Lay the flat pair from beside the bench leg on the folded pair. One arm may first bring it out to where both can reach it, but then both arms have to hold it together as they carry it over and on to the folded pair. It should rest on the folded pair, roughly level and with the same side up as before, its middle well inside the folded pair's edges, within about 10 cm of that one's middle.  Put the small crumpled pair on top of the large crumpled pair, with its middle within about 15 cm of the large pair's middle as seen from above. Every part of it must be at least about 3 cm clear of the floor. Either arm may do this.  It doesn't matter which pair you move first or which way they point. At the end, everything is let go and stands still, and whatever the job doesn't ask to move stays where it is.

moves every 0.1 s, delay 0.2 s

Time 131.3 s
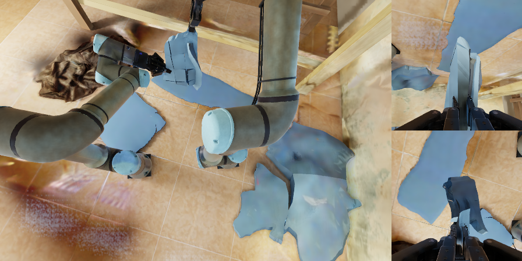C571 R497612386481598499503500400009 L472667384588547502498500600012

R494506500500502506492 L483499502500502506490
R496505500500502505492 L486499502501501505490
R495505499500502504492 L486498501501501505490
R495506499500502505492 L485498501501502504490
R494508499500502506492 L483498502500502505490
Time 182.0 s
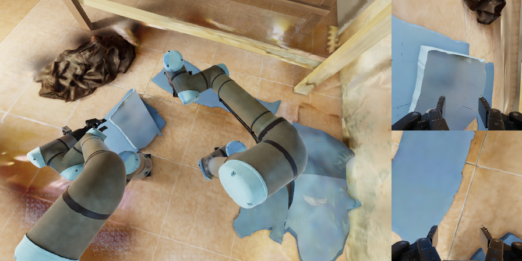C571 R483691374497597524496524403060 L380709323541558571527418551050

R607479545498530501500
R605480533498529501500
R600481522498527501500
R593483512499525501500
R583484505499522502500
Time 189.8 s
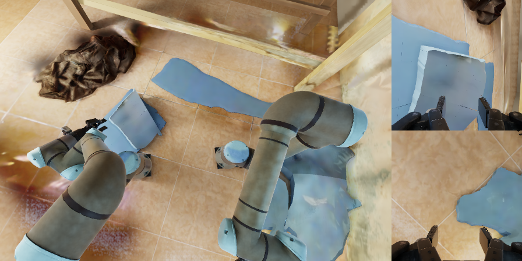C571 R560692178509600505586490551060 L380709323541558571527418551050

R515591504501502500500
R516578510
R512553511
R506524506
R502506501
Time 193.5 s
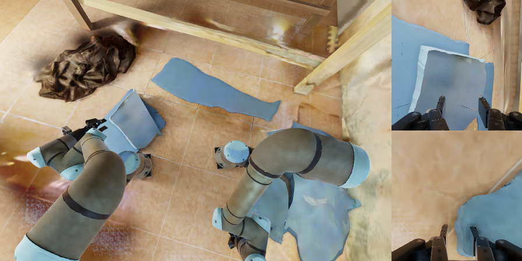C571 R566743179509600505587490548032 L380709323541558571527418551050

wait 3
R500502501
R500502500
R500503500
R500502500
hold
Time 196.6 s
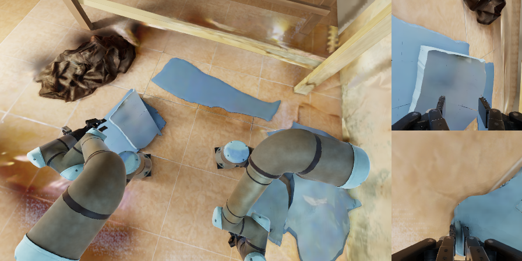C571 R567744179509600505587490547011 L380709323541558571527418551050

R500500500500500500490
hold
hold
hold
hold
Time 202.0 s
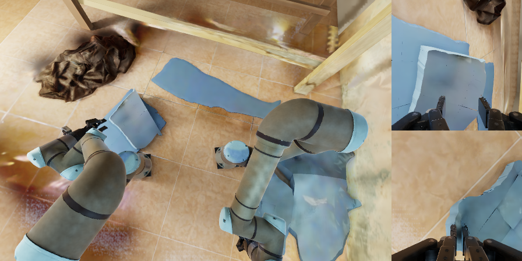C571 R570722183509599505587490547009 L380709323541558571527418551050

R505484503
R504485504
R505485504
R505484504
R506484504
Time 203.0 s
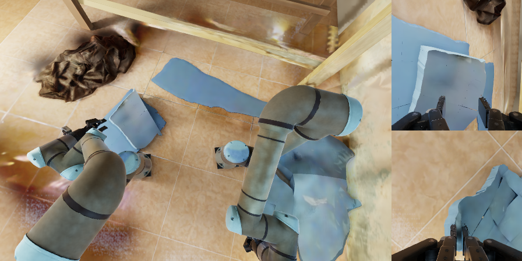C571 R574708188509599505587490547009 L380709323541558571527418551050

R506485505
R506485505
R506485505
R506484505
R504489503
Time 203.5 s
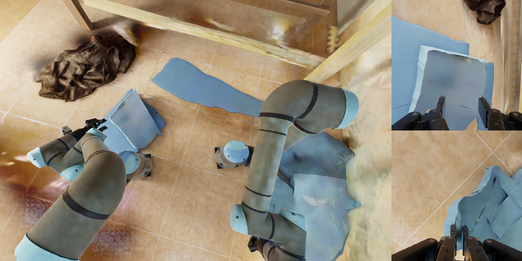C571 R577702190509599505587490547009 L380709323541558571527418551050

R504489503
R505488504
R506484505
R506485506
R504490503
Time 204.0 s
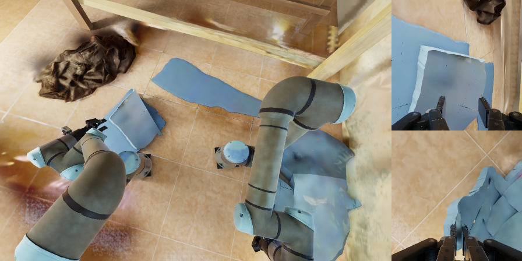C571 R579696192509599505587490547009 L380709323541558571527418551050

R505490504500499500492
R506488504
R507485506500498500492
R507485506
R505489505
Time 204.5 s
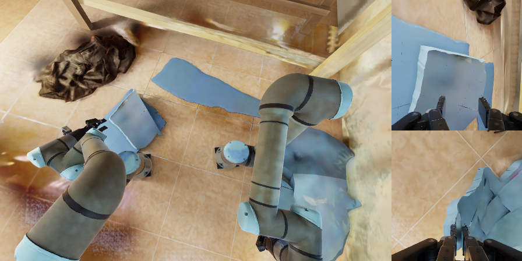C571 R581691195509599505587490548009 L380709323541558571527418551050

R505489505
R505488505500499499492
R507485506
R507485506
R505489504
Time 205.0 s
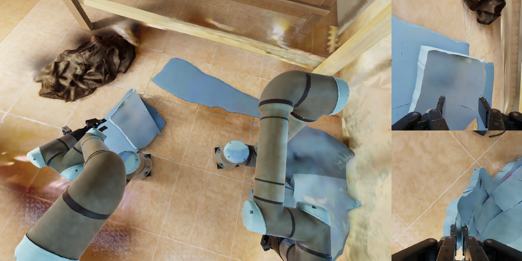C571 R584686197509599506586489549009 L380709323541558571527418551050

R505489505500499500492
R506489506
R508486507500498500492
R508486507
R508485507
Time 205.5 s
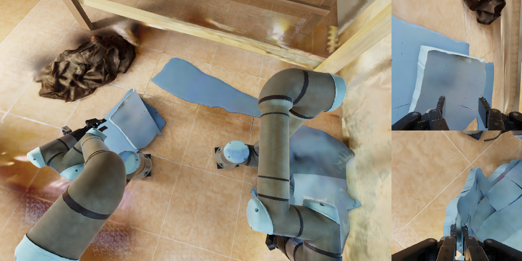C571 R586681200509599506586489550009 L380709323541558571527418551050

R507486507500499499492
R507486507
R507486507500498499492
R506490504
R506490504
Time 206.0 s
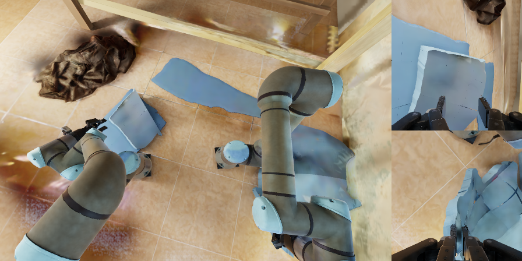C571 R590675203510599507584488552009 L380709323541558571527418551050

R506489505
R507486507500499500492
R507486507
R508486508
R508486508499499500492
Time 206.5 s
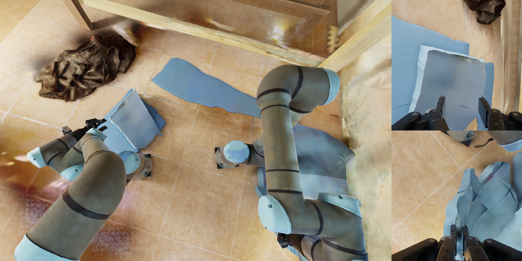C571 R592670206510599507584488553009 L380709323541558571527418551050

R508486507
R507488506500498500492
R507488506
R507487507
R507486507500499499492
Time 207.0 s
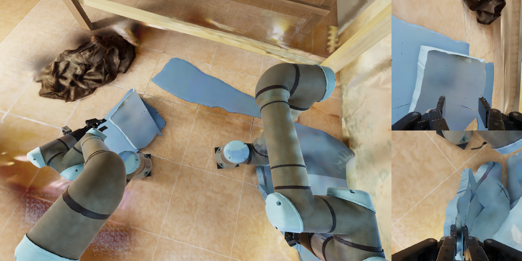C571 R595665209510599507583488555009 L380709323541558571527418551050

R507486507
R507486507
R508486507500499500492
R508486508
R507488506
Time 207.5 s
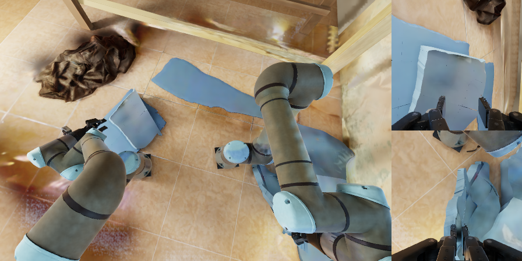C571 R598659212511599508582487556009 L380709323541558571527418551050

R506487506500499500492
R506486506
R507486507500498499492
R507486507
R507486507
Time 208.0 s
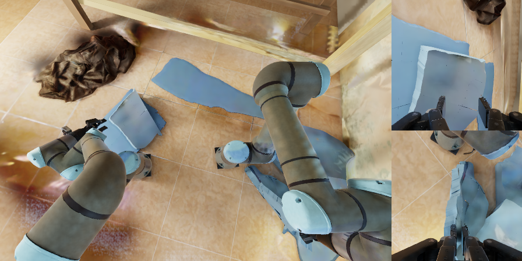C571 R602653215511599509581486557009 L380709323541558571527418551050

R507485507500499500492
R507486506
R505489505
R505489505500499500492
R505487505
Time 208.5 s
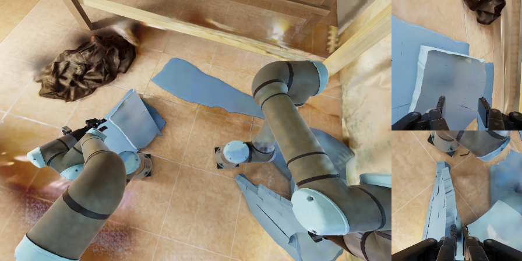C571 R604647218511599509580486559009 L380709323541558571527418551050

R507484506500498499492
R506485506
R506485506
R506485505500499500492
R506485505
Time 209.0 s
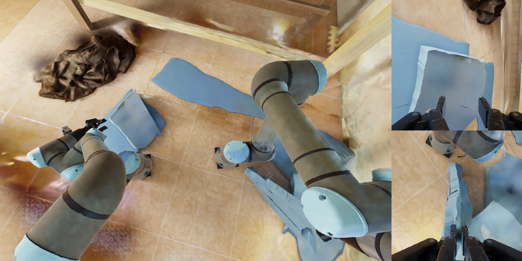C571 R607641221512599510579485560009 L380709323541558571527418551050

R506485506500498500492
R506485506
R506485506
R506485505500499499492
R506485506
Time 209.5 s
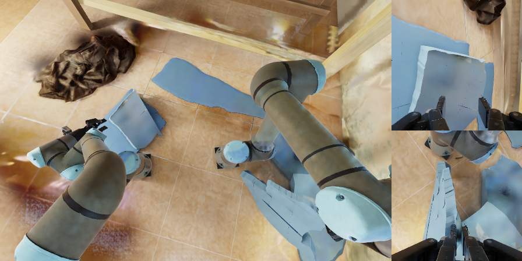C571 R609635224511599510577485561009 L380709323541558571527418551050

R506485505
R505486505500499500492
R505486505
R505485505500498500492
R505484505
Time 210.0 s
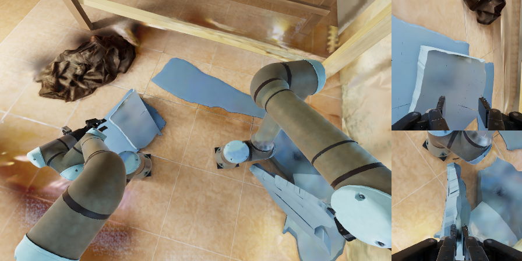C571 R612629226512599510577484562009 L380709323541558571527418551050

R505484505500498499492
R505484505
R505484505
R505487504500499500492
R504487504
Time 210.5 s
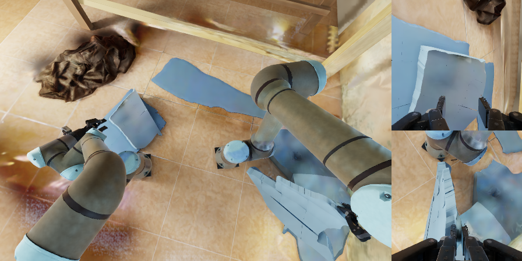C571 R614622228512599511575483564009 L380709323541558571527418551050

R504486504500498500492
R504484505
R505484505500498499492
R505484504
R504484504
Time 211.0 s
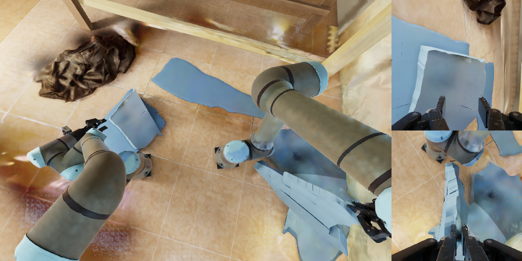C571 R616615230512599511574483566009 L380709323541558571527418551050

R503488503500499500492
R503487504
R504486504501498500492
R504483504
R504484504
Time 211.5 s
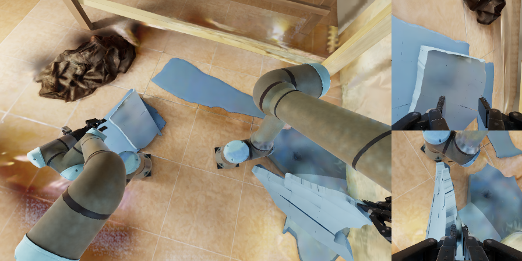C571 R617609232513598512572483567009 L380709323541558571527418551050

R504484504500499499492
R505484504
R504488503
R503488503500498500492
R502487503
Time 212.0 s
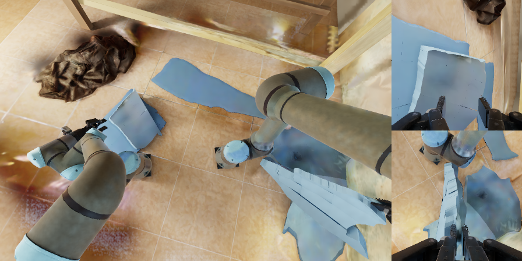C571 R619602233513598513571482568009 L380709323541558571527418551050

R503483503
R503484504500499499492
R504484504
R504484504500498499492
R503488502
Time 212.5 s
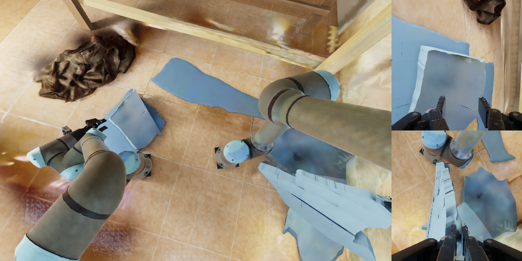C571 R620596235513598513570481569009 L380709323541558571527418551050

R502488503
R503487503
R504484504500499500492
R504484503
R503484503500498500492
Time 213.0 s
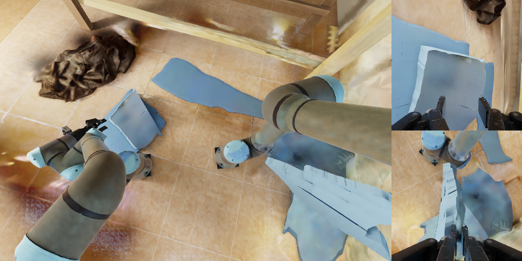C571 R621589236513598514568481570009 L380709323541558571527418551050

R503484503
R502489503
R501494502
hold
hold
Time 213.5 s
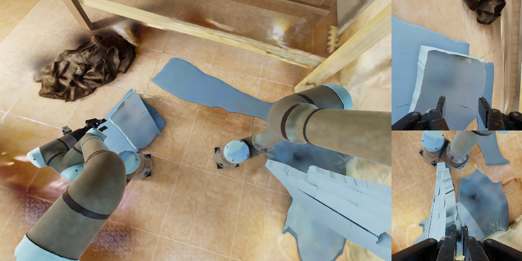C571 R623583237513598514567481572009 L380709323541558571527418551050

hold
hold
hold
hold
hold
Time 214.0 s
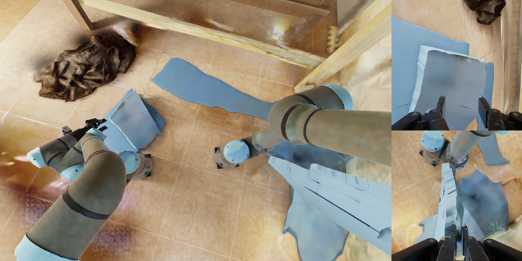C571 R623583237513598514567481572009 L380709323541558571527418551050

hold
hold
hold
hold
hold
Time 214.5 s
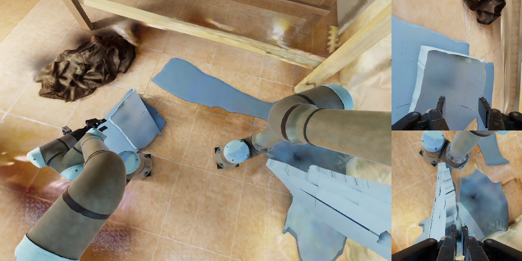C571 R623583237513598514567481572009 L380709323541558571527418551050

hold
hold
hold
hold
hold
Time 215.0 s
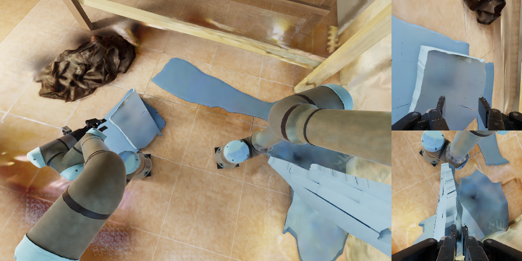C571 R623583237513598514567481572009 L380709323541558571527418551050

hold
hold
hold
hold
hold
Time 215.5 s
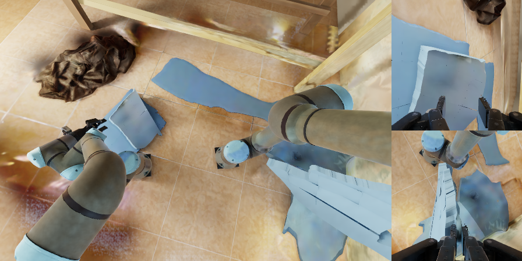C571 R623583237513598514567481572009 L380709323541558571527418551050

hold
hold
hold
hold
hold
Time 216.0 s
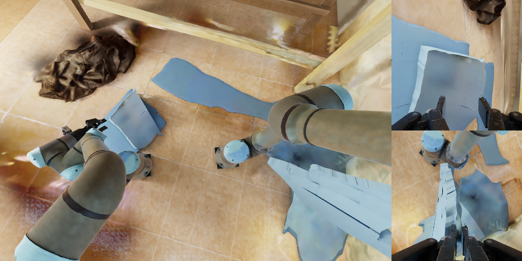C571 R623583237513598514567481572009 L380709323541558571527418551050

hold
hold
hold
hold
hold
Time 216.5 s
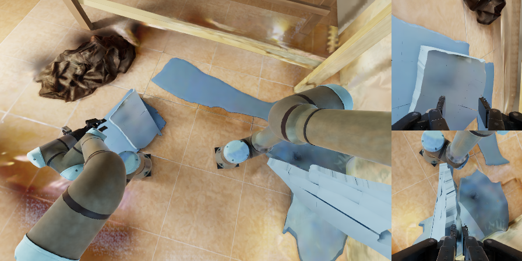C571 R623583237513598514567481572009 L380709323541558571527418551050

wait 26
R507501500501499499492
R524503500501497497492
R550506503502495495492
R575509511504492493492
R595513526506490493492
R608516544508489492492
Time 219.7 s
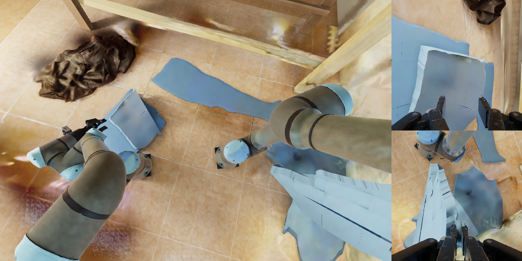C571 R634584238517597516563477574008 L380709323541558571527418551050

R612518565509488493492
R607520582511488494492
R594520593511488496492
R575518593510489498492
R554515580508491499492
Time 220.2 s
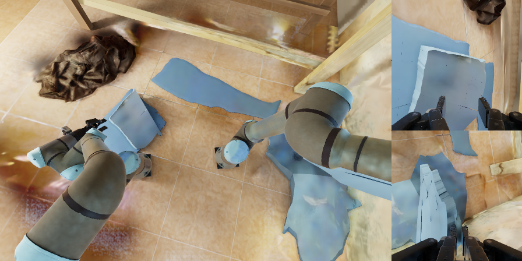C571 R678591259522592531547462580008 L380709323541558571527418551050

R532509553505494500492
R513504524503498500492
R503501505
hold
hold
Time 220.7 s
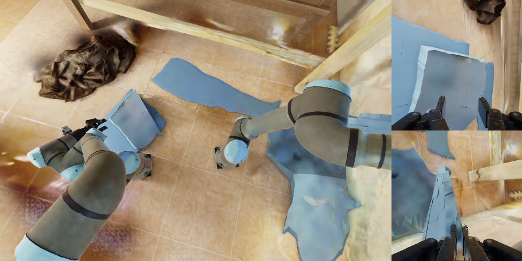C571 R701597290520588543536452580008 L380709323541558571527418551050

hold
hold
hold
R501505487
R501521452498500500492
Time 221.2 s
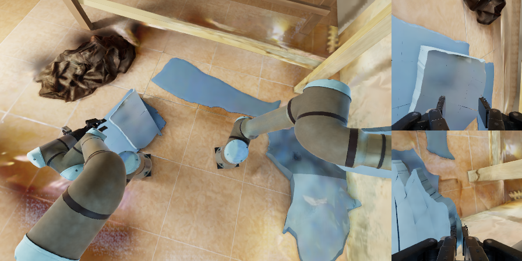C571 R701597290520588544537452580008 L380709323541558571527418551050

R498541407497500501492
R488555375496500501492
R475559370497500501492
R468554388
R472537426
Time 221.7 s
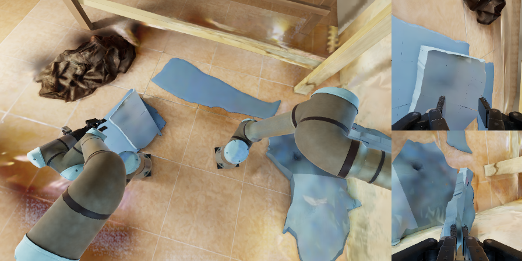C571 R699612256519589541537455581008 L380709323541558571527418551050

R486517466
R496505492
hold
hold
hold
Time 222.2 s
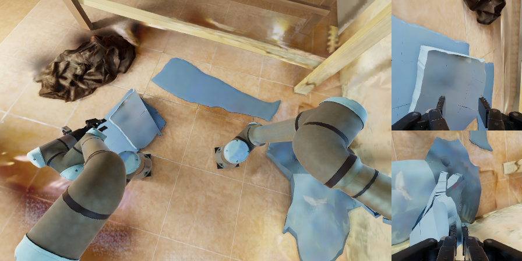C571 R690623231519590540537456582008 L380709323541558571527418551050

hold
hold
R497510484
R487534443501500501492
R470564396
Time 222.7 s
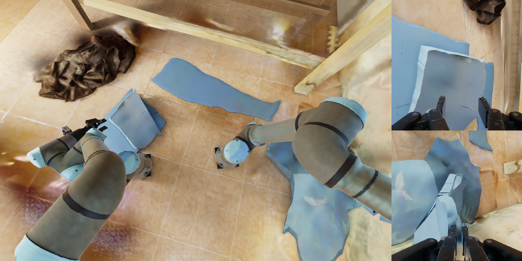C571 R690624231519590540537456582008 L380709323541558571527418551050

R474552418
R462557416502500499492
R454559419503500498492
R450561417504500498492
R475529463
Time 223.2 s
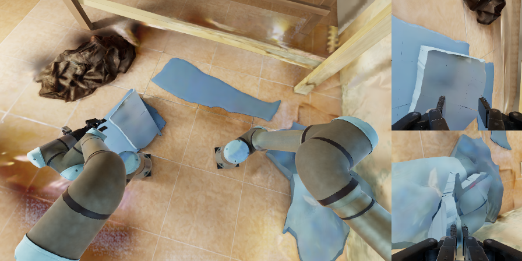C571 R678646196519589542537454581008 L380709323541558571527418551050

R494508490
hold
hold
hold
hold
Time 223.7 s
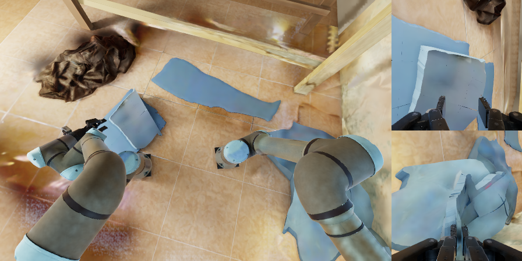C571 R669657181520588544536452580008 L380709323541558571527418551050

R500509496
R500532486
R498565474501500500492
R495594466502500499492
R491611468
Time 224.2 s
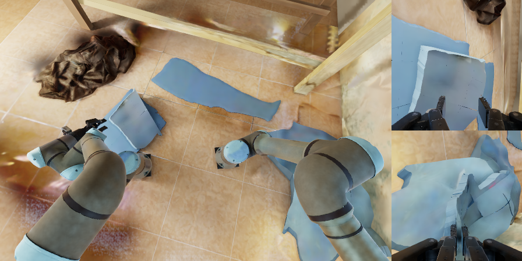C571 R669664178520588544536452580008 L380709323541558571527418551050

R487615476503500499492
R484607486
R484588493503500499492
R489557498
R495526500
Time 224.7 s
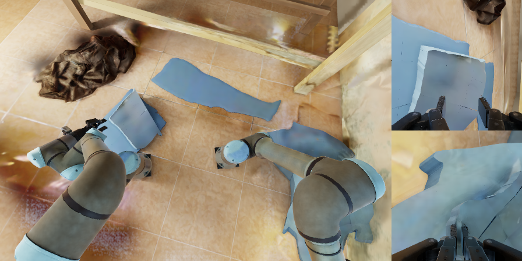C571 R664712167521586547536449578008 L380709323541558571527418551050

R499507501
hold
hold
hold
hold
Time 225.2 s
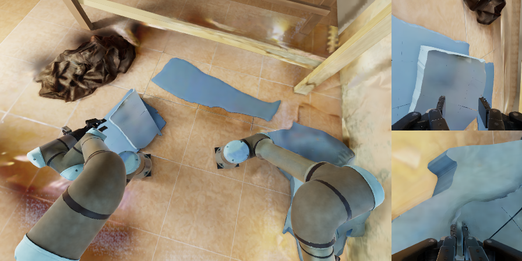C571 R662722166522585548535448577009 L380709323541558571527418551050

R500500500500500500540
R500500500500500500540
R500500500500500500540
R500500500500500500528
R500500500500500500515
hold
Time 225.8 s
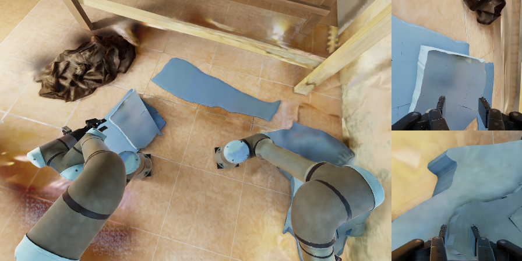C571 R662722166522585548535448577041 L380709323541558571527418551050

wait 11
R500497497
R500489490
R500477480
R500465471
R499454466
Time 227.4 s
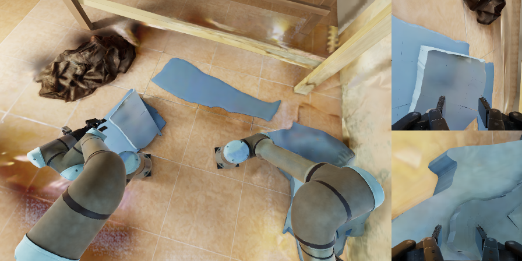C571 R662720164522585548535447577050 L380709323541558571527418551050

R497445463
R494438464
R491435468
R489433474
R487434480
